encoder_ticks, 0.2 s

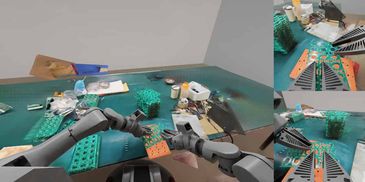R joints -116 -34 1 -135 24 -39 9, 216 -132 101, 73 43 -53, 51 -86 0, 26. L joints 67 38 40 -117 -27 53 -21, 245 -56 77, 37 -64 -68, -87 -49 -1, 17. Base. Camera -237 27 654, 86 0 -50, 0 -100 0
727,1662,2054,511,2322,1605,2154,26,2806,2483,2503,717,1745,2652,1812,17,0,0,2048

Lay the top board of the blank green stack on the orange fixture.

727,1662,2054,511,2322,1605,2154,27,2807,2483,2503,717,1745,2653,1812,11,0,0,2048
